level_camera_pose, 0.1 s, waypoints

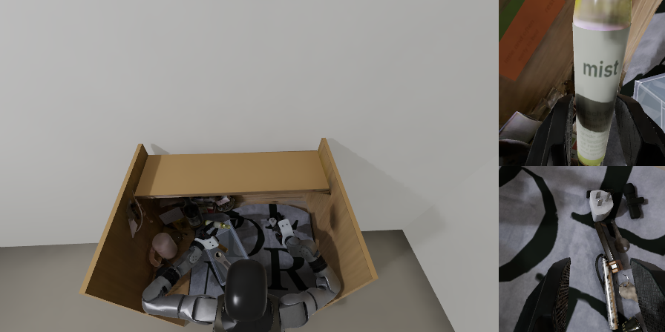R 147 988 418, -20 72 66, 94 -4 34, 40. L -157 950 436, 47 14 87, 51 76 -40, 27. Camera 1129, 0 77 64, 100 0 0
R537747354480572566594496534040 L461737359547514587551576460027

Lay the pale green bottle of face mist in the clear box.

R537747355480572566594495534040 L471740356559551562492581442000
